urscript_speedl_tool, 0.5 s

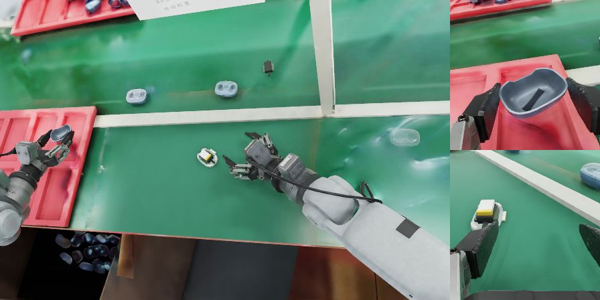R -199 819 409, -67 35 65, 70 0 71, 79. L -686 779 493, 13 37 92, 98 5 -16, 62. Camera 846, -24 87 43, 96 27 0

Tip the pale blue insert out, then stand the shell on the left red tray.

speedl(in_tool([0.000, 0.000, 0.000, 0.00, 0.00, 0.00]), a=5) # right
rq_move(54) # right
speedl(in_tool([-0.015, -0.021, 0.005, 0.04, -0.03, -0.11]), a=5) # left
rq_move(145) # left
